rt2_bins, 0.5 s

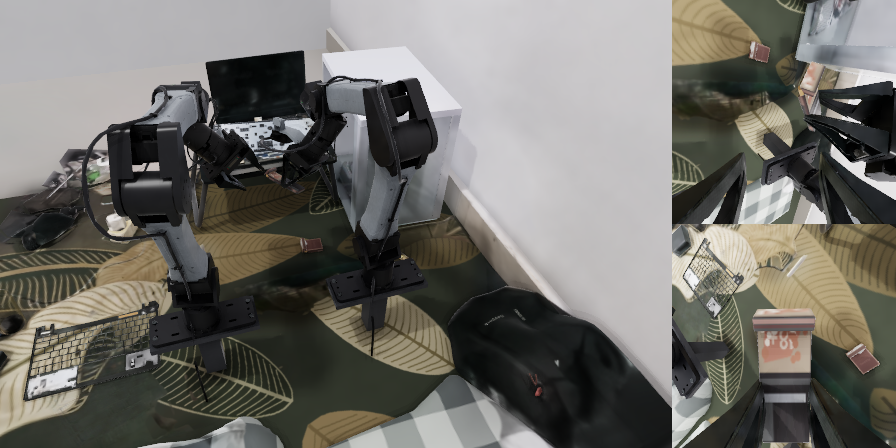R 245 -54 289, 8 56 -83, 68 -64 -37, 33. L 226 36 334, 6 -60 -80, 18 -78 60, 56. Camera -610 113 942, 70 -23 -67, -30 -95 1

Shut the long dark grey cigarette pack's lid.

0 127 128 130 129 129 126 175 135 119 129 134 129 134 110
